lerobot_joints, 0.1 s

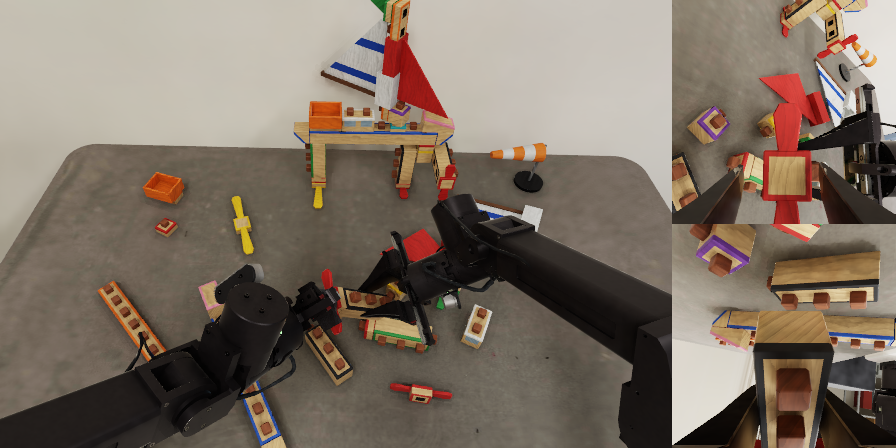R joints 20 110 82 -41 -53 101, 348 -35 129, -9 82 -57, -96 -21 -16, 31. L joints -44 79 47 4 -10 -62, 322 30 172, 73 -47 -50, 5 -68 73, 45. Camera 6 11 716, 65 0 -76, 2 -100 1
{"right_j1.pos": 19.7, "right_j2.pos": 109.7, "right_j3.pos": 82.0, "right_j4.pos": -41.4, "right_j5.pos": -52.6, "right_j6.pos": 101.1, "right_grip.pos": 35, "left_j1.pos": -44.3, "left_j2.pos": 79.2, "left_j3.pos": 46.8, "left_j4.pos": 4.0, "left_j5.pos": -10.1, "left_j6.pos": -61.7, "left_grip.pos": 51}

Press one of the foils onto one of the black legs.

{"right_j1.pos": 19.8, "right_j2.pos": 109.7, "right_j3.pos": 82.0, "right_j4.pos": -41.5, "right_j5.pos": -53.9, "right_j6.pos": 100.9, "right_grip.pos": 0, "left_j1.pos": -44.3, "left_j2.pos": 77.1, "left_j3.pos": 46.4, "left_j4.pos": 2.7, "left_j5.pos": -8.3, "left_j6.pos": -62.0, "left_grip.pos": 51}
